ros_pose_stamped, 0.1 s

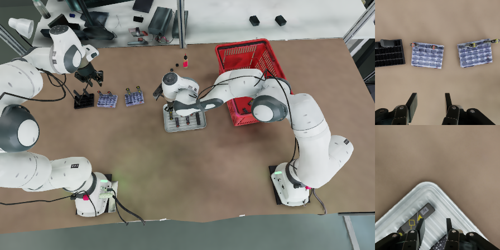R 448 86 49, 14 3 -99, 81 -58 10, 36. L 494 486 254, -2 1 -100, 1 -100 -1, 44. Camera -175 15 1166, 41 -1 -91, -5 -100 -1
right_pose: {position: {x: 0.4483, y: 0.0862, z: 0.0491}, orientation: {x: 0.887, y: 0.456, z: 0.070, w: 0.020}}
right_gripper: {position: 0.0363}
left_pose: {position: {x: 0.4940, y: 0.4857, z: 0.2538}, orientation: {x: -1.000, y: -0.007, z: 0.008, w: 0.003}}
left_gripper: {position: 0.0445}

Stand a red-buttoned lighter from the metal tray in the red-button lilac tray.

right_pose: {position: {x: 0.4443, y: 0.0728, z: 0.0513}, orientation: {x: 0.784, y: 0.619, z: 0.052, w: 0.028}}
right_gripper: {position: 0.0368}
left_pose: {position: {x: 0.4842, y: 0.4794, z: 0.2504}, orientation: {x: -1.000, y: -0.011, z: 0.000, w: 0.003}}
left_gripper: {position: 0.0439}
